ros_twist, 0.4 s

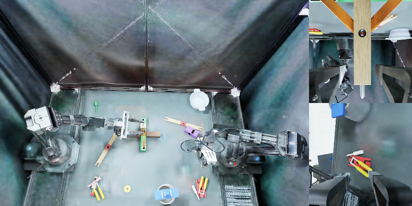R -69 -283 166, -54 16 -83, 84 14 -52, 25. L 120 15 150, -1 -96 -29, 100 -1 0, 50. Camera -253 -18 1228, 43 -3 -90, 1 -100 3

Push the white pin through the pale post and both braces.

right_twist: {linear: {x: -0.038, y: 0.015, z: -0.047}, angular: {x: 0.21, y: 0.16, z: 0.67}}
right_gripper: {position: 0.026}
left_twist: {linear: {x: 0.000, y: 0.001, z: 0.001}, angular: {x: 0.00, y: -0.01, z: 0.00}}
left_gripper: {position: 0.050}
